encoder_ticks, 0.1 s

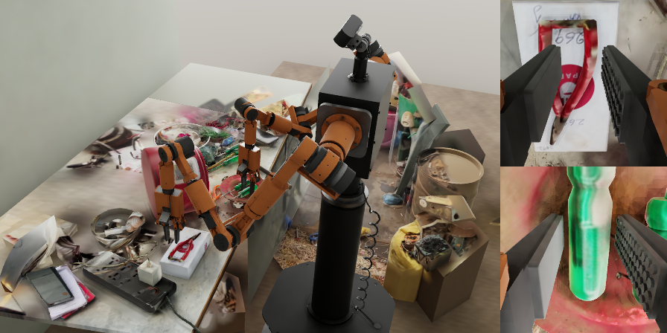R joints 143 -103 -126 -76 27 121 -22, 375 -17 74, 2 5 -100, 94 -34 1, 32. L joints -120 -84 107 -108 -19 134 -119, 472 400 139, 2 1 -100, 100 5 2, 26. Camera -250 1517 1313, 31 -77 -56, -93 -37 0
3676,877,614,1187,2354,3426,1795,32,678,1094,3268,814,1837,3573,699,26

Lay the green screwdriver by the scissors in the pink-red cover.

3676,877,614,1187,2354,3426,1795,38,678,1094,3268,814,1837,3573,699,26
